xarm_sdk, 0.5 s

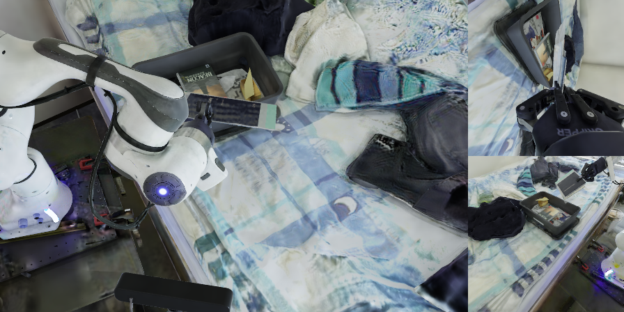R 448 -160 269, 46 68 -57, 33 46 82, 6. Camera 252 -745 1173, 20 45 -87, 92 -40 0
arm.set_servo_cartesian([448.1, -159.6, 269.4, 124.9, -0.6, 145.1])
arm.set_gripper_position(60)

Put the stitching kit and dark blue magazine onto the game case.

arm.set_servo_cartesian([458.1, -66.4, 274.7, 126.1, 0.0, 164.4])
arm.set_gripper_position(3)
